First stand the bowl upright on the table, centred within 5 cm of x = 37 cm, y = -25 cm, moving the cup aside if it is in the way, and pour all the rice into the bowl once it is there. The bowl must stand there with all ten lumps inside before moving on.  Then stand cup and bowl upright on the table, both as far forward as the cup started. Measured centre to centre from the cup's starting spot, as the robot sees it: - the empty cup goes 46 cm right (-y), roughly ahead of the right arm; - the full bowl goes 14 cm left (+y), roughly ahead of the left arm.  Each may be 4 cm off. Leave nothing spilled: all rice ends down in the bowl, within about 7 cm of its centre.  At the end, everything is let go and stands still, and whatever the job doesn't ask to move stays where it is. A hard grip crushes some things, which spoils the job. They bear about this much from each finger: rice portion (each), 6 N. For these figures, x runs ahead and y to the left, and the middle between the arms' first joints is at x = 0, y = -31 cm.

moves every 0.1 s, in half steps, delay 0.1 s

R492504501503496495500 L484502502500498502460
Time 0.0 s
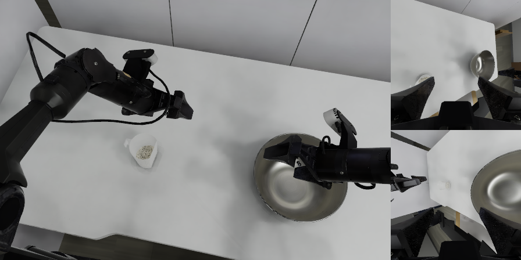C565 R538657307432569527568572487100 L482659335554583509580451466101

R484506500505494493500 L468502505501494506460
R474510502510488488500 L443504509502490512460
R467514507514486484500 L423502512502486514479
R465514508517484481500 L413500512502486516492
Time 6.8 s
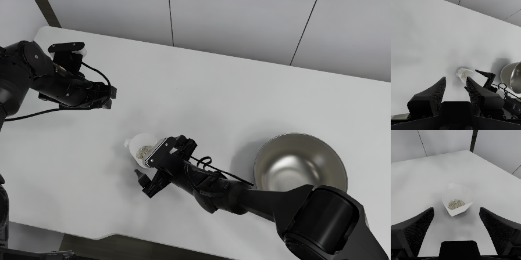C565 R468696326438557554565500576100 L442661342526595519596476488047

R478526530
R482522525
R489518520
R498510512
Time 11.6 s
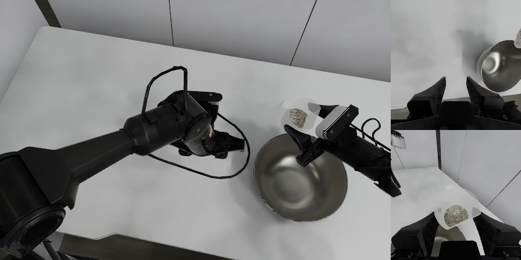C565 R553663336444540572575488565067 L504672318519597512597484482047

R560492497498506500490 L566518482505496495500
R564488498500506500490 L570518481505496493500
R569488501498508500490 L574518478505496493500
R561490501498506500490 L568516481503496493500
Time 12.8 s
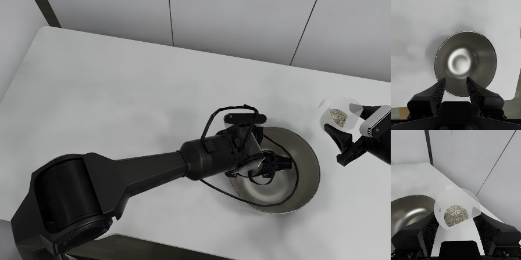C565 R573663336450543575579488560067 L526677310523596518597479488047

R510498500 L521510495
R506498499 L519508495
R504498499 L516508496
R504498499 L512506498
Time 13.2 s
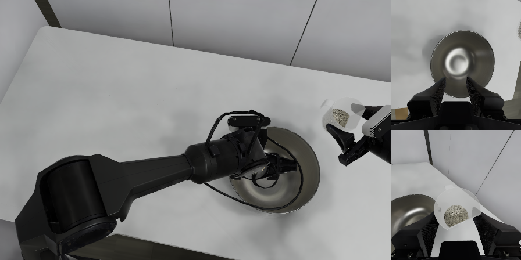C565 R574663336450543575579488560067 L529677310524595519597478488047

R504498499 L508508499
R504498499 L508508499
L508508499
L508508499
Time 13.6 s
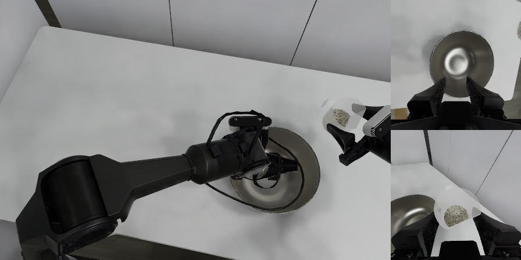C565 R575663336450543575580489559067 L529677310524595519597478488047

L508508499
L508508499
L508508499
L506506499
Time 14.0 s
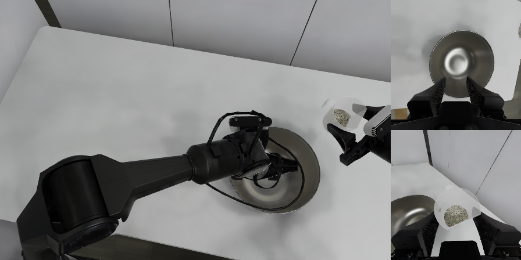C565 R575662336450543575580489559067 L529677310524595519597478488047

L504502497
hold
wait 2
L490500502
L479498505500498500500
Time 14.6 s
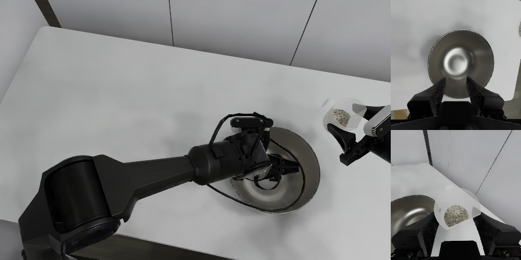C565 R575662336450543575580489559067 L530678309524595519597478487047

L450500514
L427498524500496500500
L441496521
L447516524
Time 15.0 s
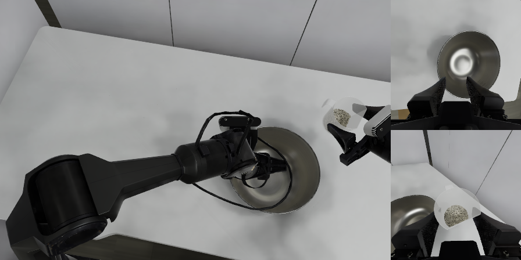C565 R575662336450543575580489559067 L522678311523595519597479488047

L450534528500496498500
L461532522
L479544523
L497558523500496498500
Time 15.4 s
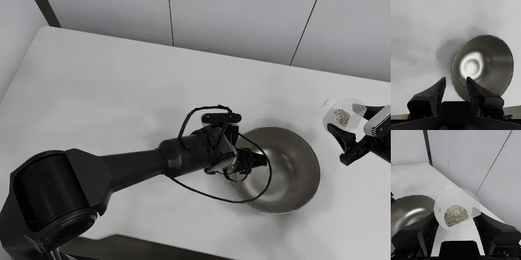C565 R575662336450543575580489559067 L515683315523595520597478490047

L503562520
L502560514
L498538510
L495522509
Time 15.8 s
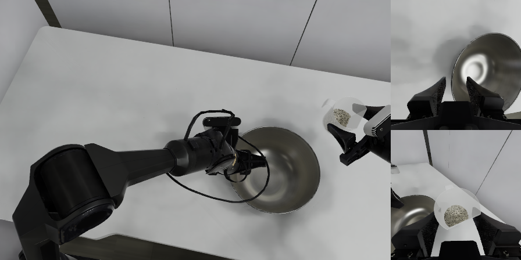C565 R575662336450543575580489559067 L517692317524595520597477490047

L493512507
L493508505
L490506504498498500460
L490506504498498500460
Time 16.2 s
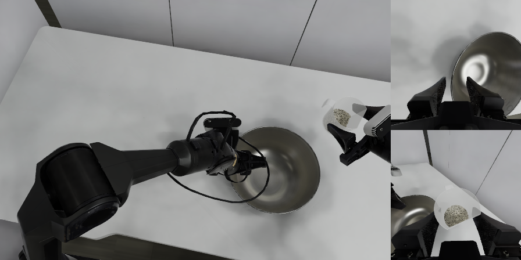C565 R575662336450543575580489559067 L517693318525595520597477490039

L490506504498498500470
L492506503498498500489
L492506501
L492504501
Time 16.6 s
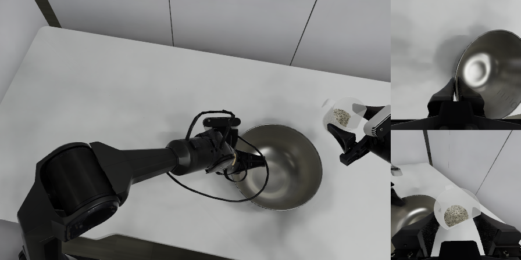C565 R575662336450543575580489559067 L517693318525595520597477490005

L492504501
R484498504502494498490 L484494504498494500496
R469496511504490497490 L479486505498490500496
R444494519507482495490 L458478515498484500496
R425496524509476495490 L439472524498480500496
R419494527513474492490 L430468531500478500496
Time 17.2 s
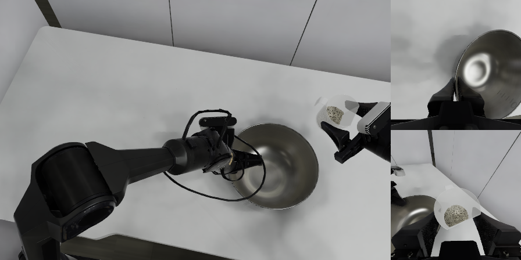C565 R567662338444542572574487566067 L512693319522595520598479495005

R417494529515476494490 L429468535502476498496
R417494529515476494490 L429472537501476496496
R416494531515478494490 L427474538501474496496
R439496524511484494490 L446478531503480495496
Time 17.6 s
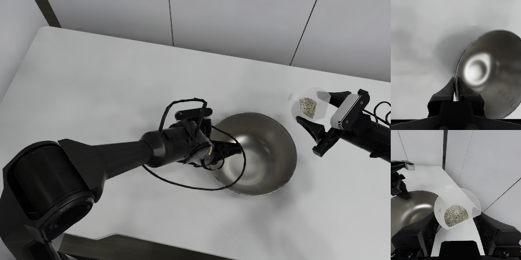C565 R555661342436539566564480574067 L501691323518596522598480505005

R439498524511486494490 L448482528503482495496
R433500525513484494490 L442486531503480493496
R424498530515482494490 L433488537505478493496
R441498521514486496490 L451488534505482493496
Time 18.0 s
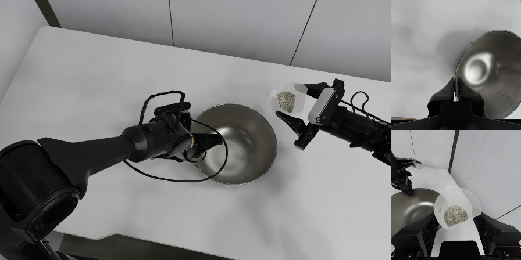C565 R544660346430536561555474579067 L491691326515596523597481516005

R439500524514488496490 L458492531507484493496
R431500527514486496490 L458498531507484493496
R422500530516484496490 L453504534507482493496
R439500522514488496490 L462500528505486493496
